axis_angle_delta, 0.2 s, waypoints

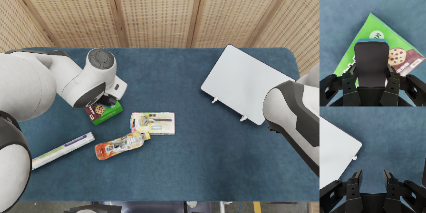R 387 -352 227, 0 0 -100, -100 -7 0, 40. L 497 264 78, 9 28 -96, -95 31 0, 50. Camera 144 -4 855, 39 2 -92, 7 -100 1

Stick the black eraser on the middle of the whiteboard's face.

right position: 0.0 0.0 0.0; gripper: 4.0
left position: 0.0 -0.1 0.1; rotation: -0.26 0.59 0.76 0.1; gripper: 1.0
